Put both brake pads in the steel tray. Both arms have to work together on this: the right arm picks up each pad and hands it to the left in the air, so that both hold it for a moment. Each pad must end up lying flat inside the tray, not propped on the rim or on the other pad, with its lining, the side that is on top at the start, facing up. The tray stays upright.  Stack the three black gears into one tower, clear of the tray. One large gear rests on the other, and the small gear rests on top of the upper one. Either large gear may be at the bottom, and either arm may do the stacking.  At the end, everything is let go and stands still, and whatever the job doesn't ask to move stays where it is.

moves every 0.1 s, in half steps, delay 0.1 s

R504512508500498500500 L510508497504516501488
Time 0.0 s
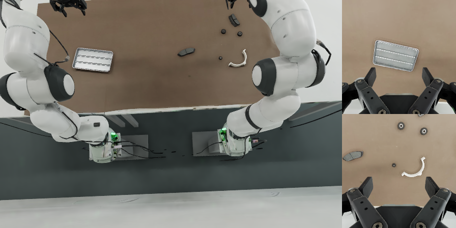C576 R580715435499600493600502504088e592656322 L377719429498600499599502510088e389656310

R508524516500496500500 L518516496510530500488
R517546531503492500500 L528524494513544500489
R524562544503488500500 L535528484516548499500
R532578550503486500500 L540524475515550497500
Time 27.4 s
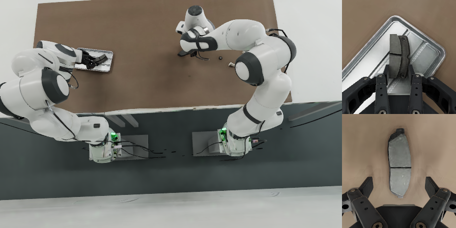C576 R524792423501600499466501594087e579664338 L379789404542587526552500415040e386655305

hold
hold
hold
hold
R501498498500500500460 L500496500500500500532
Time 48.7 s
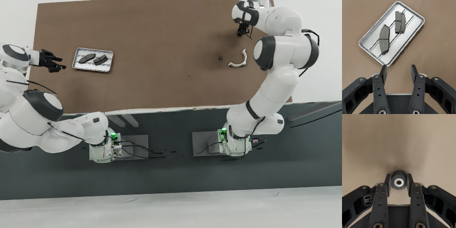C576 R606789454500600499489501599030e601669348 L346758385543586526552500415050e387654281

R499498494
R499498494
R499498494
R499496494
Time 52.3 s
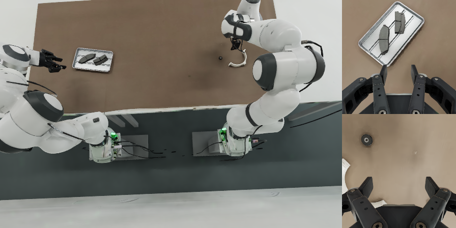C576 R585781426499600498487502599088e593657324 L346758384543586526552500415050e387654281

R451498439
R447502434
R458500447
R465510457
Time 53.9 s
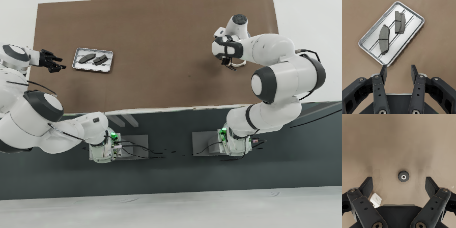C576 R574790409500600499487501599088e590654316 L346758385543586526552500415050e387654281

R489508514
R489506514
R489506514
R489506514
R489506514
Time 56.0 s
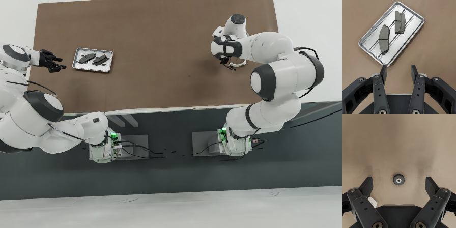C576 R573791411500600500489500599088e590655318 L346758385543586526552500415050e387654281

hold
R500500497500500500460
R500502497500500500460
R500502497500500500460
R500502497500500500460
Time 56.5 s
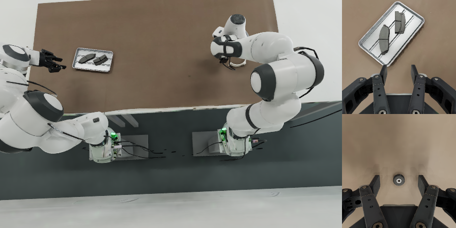C576 R573791411500600500489500599050e590655318 L346758385543586526552500415050e387654281

R500500497500500500460
R500500497500500500460
R500500497500500500474
R500500497500500500481
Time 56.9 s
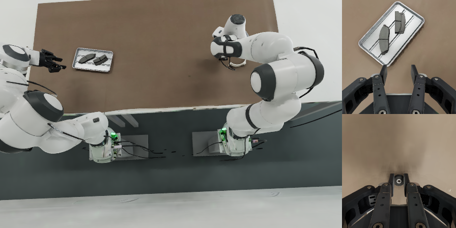C576 R572791411500600499489501599019e590655318 L346758385543586526552500415050e387654281

R500500497500500500481
R500500497500500500481
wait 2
R503472500
R504444501
R530420533
R554402564
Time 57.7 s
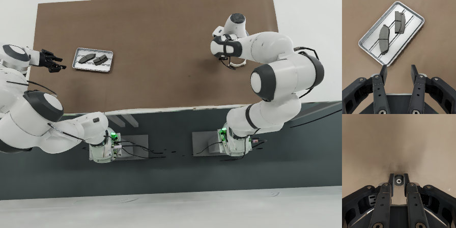C576 R573788412500600499489501599019e590655317 L346758384543586526552500415050e387654281

R569420581
R575448586
R570476582
R550496566
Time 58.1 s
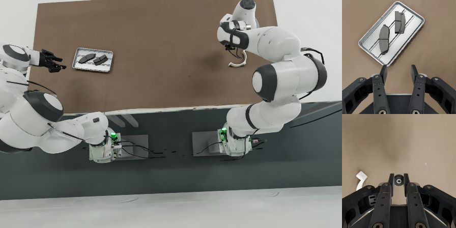C576 R583777423501600501491499600019e591655318 L346758384543586526552500415050e387654281

R546506568496494502490
R549506574497494500490
R556502581497494500490
R549500571
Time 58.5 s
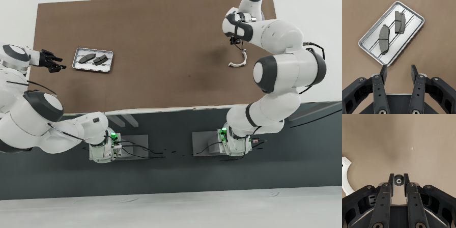C576 R590777432501600500490500600019e594657326 L346758385543586526552500415050e387654281

R550502572
R551504575
R554504577
R547506567
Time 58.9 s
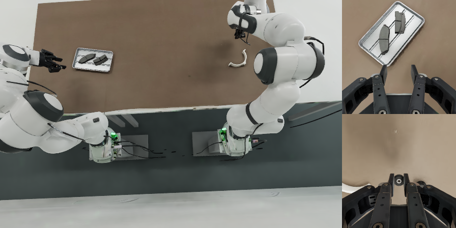C576 R598777442501600500491500600019e596660333 L346758385543586526552500415050e387654281

R540514559
R532522550
R527524544499494502490
R523522536499494502490
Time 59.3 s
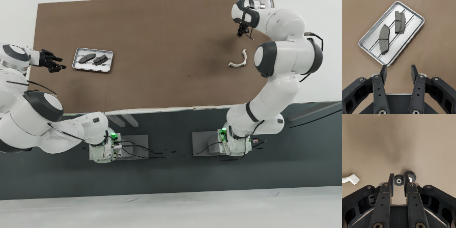C576 R603780449500600500491500600019e598664340 L346758385543586526552500415050e387654281

R520518530
R514512524
R509512517
R506514512
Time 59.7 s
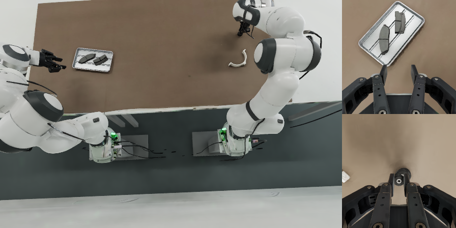C576 R605783452500600499491501600019e599666344 L346758385543586526552500415050e387654281

R504516508
R504518508
R504518511501494498490
R504512511503494500490
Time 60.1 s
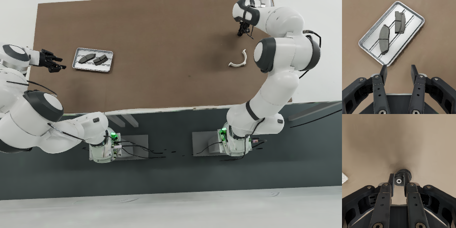C576 R605785452500600498491502600019e600667345 L346758385543586526552500415050e387654281

R505508514503494500490
R503504512503494500490
R503502512503494500490
R503502512503494500490
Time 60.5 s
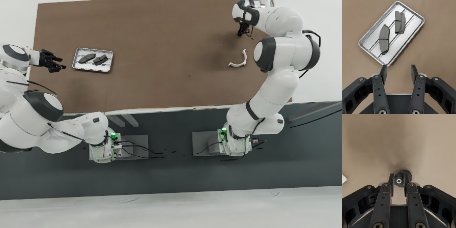C576 R605785452500600498490502600019e600667346 L346758385543586526552500415050e387654281

R503502512503494500490
R503502512503494500490
R504502511
R501502508
R499502504
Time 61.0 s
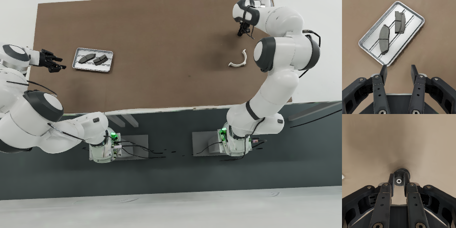C576 R606786453500600499488501599019e600667346 L346758385543586526552500415050e387654281

R496502502
R496502502
R496502502
R496502502
R496502502
R496502502
R496502502
hold
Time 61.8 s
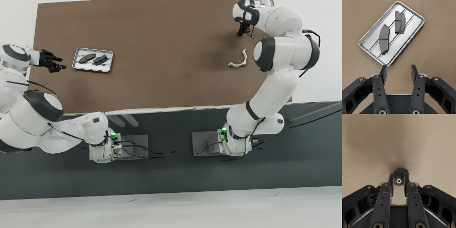C576 R606786453500600499488501599019e600668346 L346758385543586526552500415050e387654281

hold
hold
hold
R498500499500502500536
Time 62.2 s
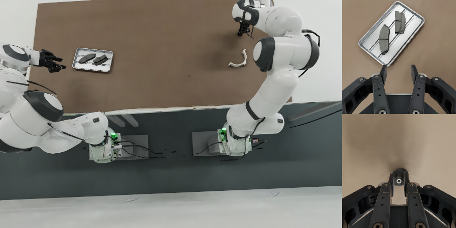C576 R606786453500600499488501599019e599668346 L346758385543586526552500415050e387654281

R498500499500502500536
R498500499500502500536
R498498499500502500524
R501476498502502501510
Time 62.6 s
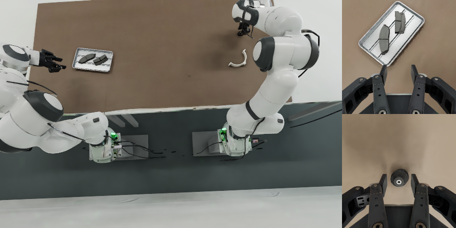C576 R606786453500600499487501599056e599668346 L346758385543586526552500415050e387654281

R501454498
R501422498
R499394492
R498384483
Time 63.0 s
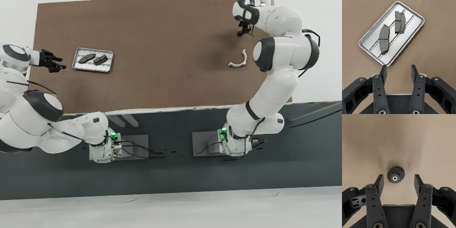C576 R606780456501600501488499599055e599667345 L346758385543586526552500415050e387654281

R498384480
R494416478
R494450478
R493478479
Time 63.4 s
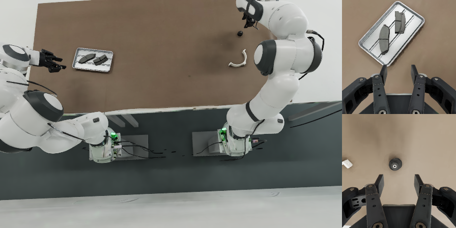C576 R607767456502600502488499599055e599664341 L346758385543586526552500415050e387654281

R492492481495500504500
R492492481495500504500
R493492482495500504500
R492492484
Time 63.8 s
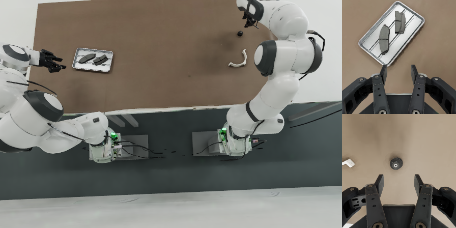C576 R607767455502600501488499599055e598664340 L346758385543586526552500415050e387654281

R494492485
R494492485
R494492485
R494492485
R494492485
R494492485
R494490488
R495490491
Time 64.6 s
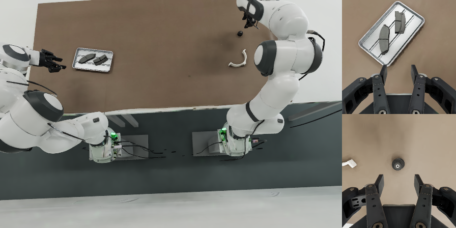C576 R606767454501600499488501599055e598664340 L346758385543586526552500415050e387654281

R496490495
R496492495
R496492495
R498492493
R498492493
R498492493
R498492493
R496492495
R498494493
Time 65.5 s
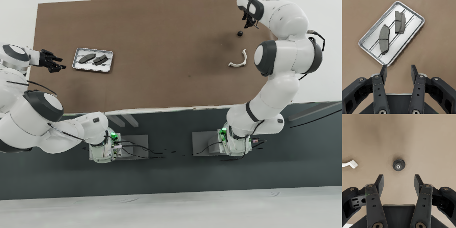C576 R606766454500600499488501599055e598664340 L346758385543586526552500415050e387654281

R499496494
R498498496
R498500496
R498500496
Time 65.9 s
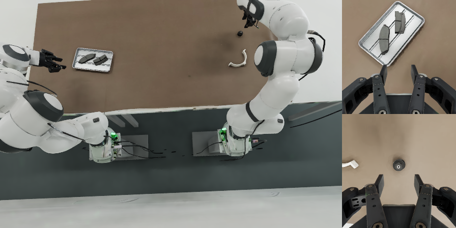C576 R606766454500600499488501599055e598663340 L346758385543586526552500415050e387654281

R498500496
R498500496
R499500494
R501500496
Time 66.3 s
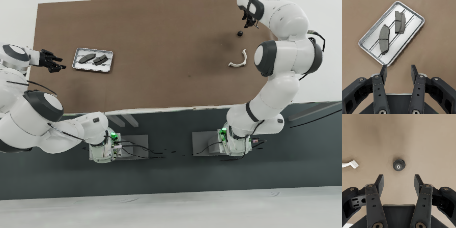C576 R606766454500600499488501599055e598663340 L346758385543586526552500415050e387654281

R501500496
hold
hold
hold
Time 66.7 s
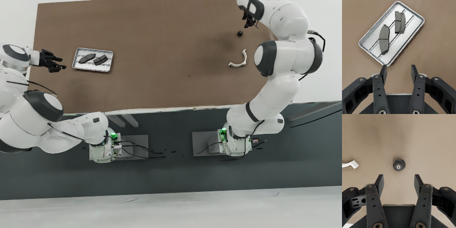C576 R606766454500600499488501599055e598663340 L346758385543586526552500415050e387654281

hold
hold
hold
hold
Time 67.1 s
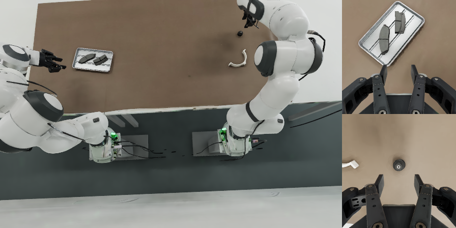C576 R606766454500600499488501599055e598663340 L346758385543586526552500415050e387654281

done
